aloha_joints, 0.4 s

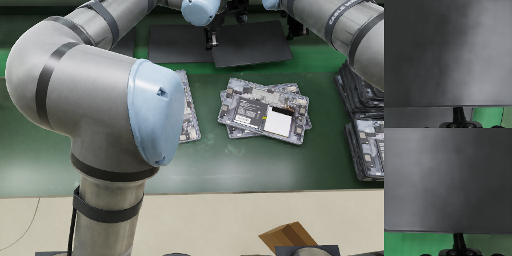R joints -83 -128 -78 -64 90 -91, 722 -355 56, 0 -1 -100, 99 13 0, 0. L joints -109 -136 -64 -70 90 63, 686 -79 53, 0 0 -100, -99 -13 0, 0. Camera 80 -4 747, 41 -2 -91, -2 -100 1
[-1.911, -2.380, -1.118, -1.218, 1.577, 1.092, 0.00, -1.453, -2.233, -1.368, -1.114, 1.564, -1.584, 0.00]

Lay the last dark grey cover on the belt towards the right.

[-1.945, -2.465, -0.960, -1.287, 1.572, 1.106, 0.00, -1.499, -2.256, -1.328, -1.132, 1.572, -1.593, 0.00]
